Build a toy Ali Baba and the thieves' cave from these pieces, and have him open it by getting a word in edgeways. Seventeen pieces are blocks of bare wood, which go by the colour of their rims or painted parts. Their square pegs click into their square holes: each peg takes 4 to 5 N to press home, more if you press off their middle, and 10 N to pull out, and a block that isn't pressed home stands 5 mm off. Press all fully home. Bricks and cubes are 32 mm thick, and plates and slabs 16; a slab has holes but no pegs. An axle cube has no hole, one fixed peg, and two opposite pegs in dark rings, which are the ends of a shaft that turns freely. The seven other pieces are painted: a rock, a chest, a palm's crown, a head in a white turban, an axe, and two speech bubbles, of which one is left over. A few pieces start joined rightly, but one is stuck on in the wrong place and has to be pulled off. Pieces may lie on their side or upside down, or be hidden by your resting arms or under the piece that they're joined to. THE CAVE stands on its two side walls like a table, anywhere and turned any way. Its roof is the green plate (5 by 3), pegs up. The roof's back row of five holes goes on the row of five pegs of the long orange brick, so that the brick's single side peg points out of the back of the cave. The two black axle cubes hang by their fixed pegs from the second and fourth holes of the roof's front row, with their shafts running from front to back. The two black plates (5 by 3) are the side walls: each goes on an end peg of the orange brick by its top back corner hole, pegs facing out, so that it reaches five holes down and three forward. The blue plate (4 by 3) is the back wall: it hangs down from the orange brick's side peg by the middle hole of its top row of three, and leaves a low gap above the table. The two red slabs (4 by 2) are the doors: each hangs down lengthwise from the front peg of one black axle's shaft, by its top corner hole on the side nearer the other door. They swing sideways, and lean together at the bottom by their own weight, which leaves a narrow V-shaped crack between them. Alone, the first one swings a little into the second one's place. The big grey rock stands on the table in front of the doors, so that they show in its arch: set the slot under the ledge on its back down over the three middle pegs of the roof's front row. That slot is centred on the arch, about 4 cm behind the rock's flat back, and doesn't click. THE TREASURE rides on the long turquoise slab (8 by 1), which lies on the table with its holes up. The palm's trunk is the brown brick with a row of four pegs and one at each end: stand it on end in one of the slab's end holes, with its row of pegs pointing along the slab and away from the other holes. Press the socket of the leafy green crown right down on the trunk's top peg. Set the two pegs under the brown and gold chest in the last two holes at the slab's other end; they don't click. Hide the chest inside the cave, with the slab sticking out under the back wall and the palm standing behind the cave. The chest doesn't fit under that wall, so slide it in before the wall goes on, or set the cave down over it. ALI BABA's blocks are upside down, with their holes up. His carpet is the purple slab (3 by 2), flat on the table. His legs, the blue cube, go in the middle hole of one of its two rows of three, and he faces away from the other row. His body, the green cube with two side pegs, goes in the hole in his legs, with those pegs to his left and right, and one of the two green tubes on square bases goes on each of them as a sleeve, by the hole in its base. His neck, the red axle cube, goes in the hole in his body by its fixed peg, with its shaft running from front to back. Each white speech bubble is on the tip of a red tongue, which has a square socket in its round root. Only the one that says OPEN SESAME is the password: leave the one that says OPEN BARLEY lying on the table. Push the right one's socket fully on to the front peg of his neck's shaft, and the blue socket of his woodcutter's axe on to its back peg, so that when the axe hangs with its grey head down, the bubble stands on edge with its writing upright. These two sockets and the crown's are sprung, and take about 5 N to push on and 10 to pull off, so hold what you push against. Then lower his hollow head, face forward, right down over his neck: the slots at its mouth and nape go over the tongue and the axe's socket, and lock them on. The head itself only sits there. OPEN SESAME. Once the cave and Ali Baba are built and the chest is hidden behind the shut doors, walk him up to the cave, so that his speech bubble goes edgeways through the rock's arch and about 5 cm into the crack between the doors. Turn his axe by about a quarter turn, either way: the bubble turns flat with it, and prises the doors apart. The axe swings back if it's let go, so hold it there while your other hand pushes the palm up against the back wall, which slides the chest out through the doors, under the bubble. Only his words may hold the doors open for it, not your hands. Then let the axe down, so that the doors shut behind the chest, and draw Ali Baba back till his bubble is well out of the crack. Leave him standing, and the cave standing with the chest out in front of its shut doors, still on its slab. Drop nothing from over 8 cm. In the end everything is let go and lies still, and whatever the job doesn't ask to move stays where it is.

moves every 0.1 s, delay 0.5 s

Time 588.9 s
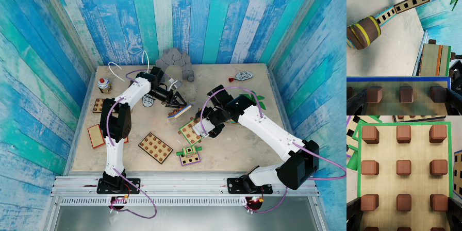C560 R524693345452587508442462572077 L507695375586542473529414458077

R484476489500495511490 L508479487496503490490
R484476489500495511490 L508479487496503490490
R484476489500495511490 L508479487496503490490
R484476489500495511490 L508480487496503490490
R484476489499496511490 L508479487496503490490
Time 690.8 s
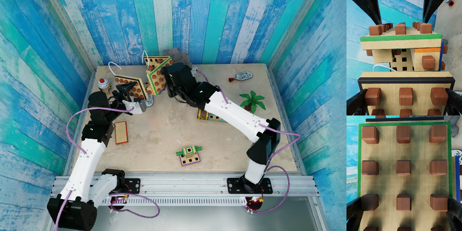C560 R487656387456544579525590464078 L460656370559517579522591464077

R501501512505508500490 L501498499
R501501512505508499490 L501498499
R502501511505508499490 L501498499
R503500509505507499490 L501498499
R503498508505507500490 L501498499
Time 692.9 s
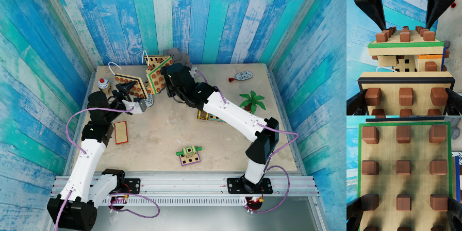C560 R486656388458543580524590464077 L461655370559515579522591466077

R504499505503505499490
R504499505503505499490
R504499505503505499490
R504499505503505499490
R504499505503505499490
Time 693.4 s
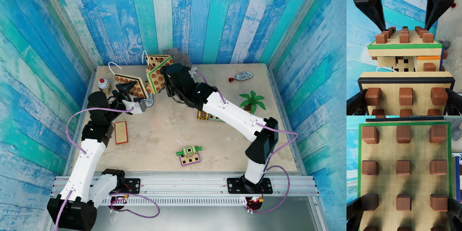C560 R486656389459542581523591465077 L461655370559515579522591466077

R503500505502504499490
R502501504502503499490
R501502503
R501502502
R500502501
R500503501
R500503501
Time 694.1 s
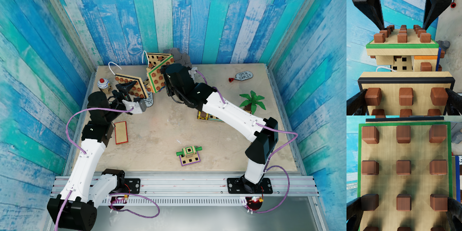C560 R487656390462540583522591466077 L461655370559515579522591466077

R500503501
R500503501
R500503501
R500502500
hold
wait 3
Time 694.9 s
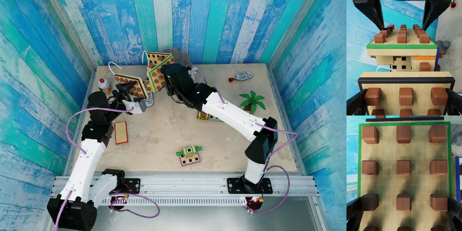C560 R487656390462540584522592466077 L461655370559515579522591466077

L502499502
L504499504500499501490
L504499505
L503500508
L500503512499497501490
L499506514498496501490
L498506514498495501490
L497504511499495501490
L496503509499496501490
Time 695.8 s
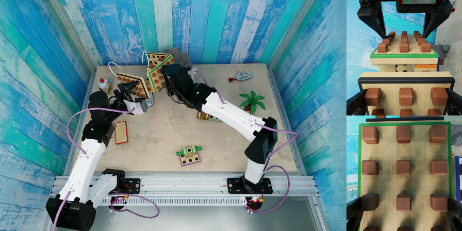C560 R487656390463540584522592466077 L463654369562514577522592466077

L495503509499496501490
L495503509499496501490
L495505509499496501490
L495505508499496501490
L495505508499496501490
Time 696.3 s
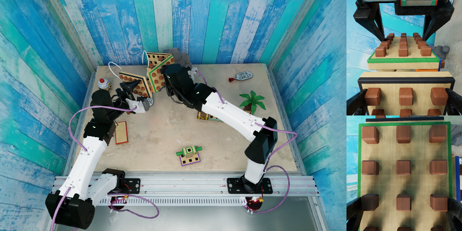C560 R487656390463540584522592466077 L465654371562515577521592466077

L495506508499496501490
L495506508498496501490
L495506508498496501490
L495506508498496501490
L495506508498496501490
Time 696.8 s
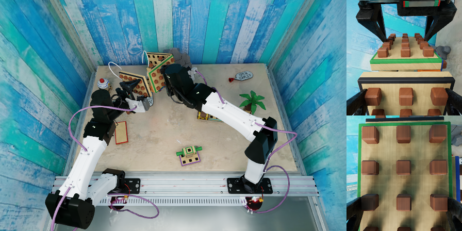C560 R487656390463540584522592466077 L465654371562514577521592466077

L495506508498496501490
L495505507498496501490
L496503505499497501490
L497502503
L498501501
L499502501
L499502501
L499502501
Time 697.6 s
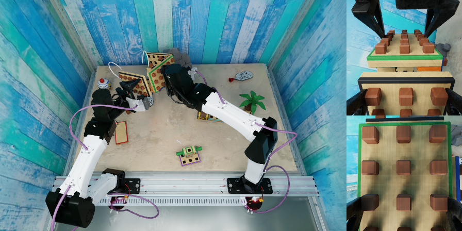C560 R487656390463540584522591466077 L464655372560515578521591466077

L499502501
L499502501
L499502501
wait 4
L499501501
L499502502500499499490
L500502502
hold
L500502501
L499502501
L500502501
L500503501
L500503500
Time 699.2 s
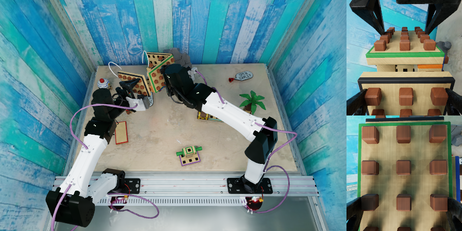C560 R487656390463540584522591466077 L464655373559516579522591466077

L500502501
L500502500
L500502500
L500503500
L500502500
L500503500
L500502500
L500502500
L500502500
L500502500
L500503500
L500503500
L500503500
L500504500
L499504500
L499504500
L500504500
L501504500
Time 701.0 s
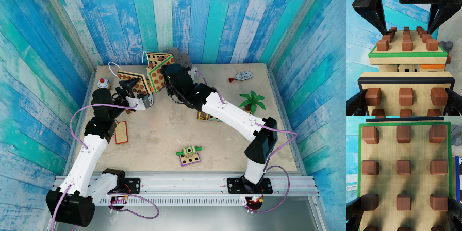C560 R487656390463540584522591466077 L464654373559515580522592467077

L501504500
L500504500
L500504500
L500504500
L500505500
L500504500
L500504500
L500505500
L500505500
L500505500
L501505500
L501505500
L500505500
L500505500
L500505500
L500505500
L500505500
L500505500
L501505500
L500505500
L501505500
L500505500
L500505500
L500505500
L501505499
L501505500
L500505500
L500505500
L500505500
L500505500
L500507500
L500508500
L500508500
L500509500
L501509500
L500510500
L500510500
L500510500
L501510499
L500510500
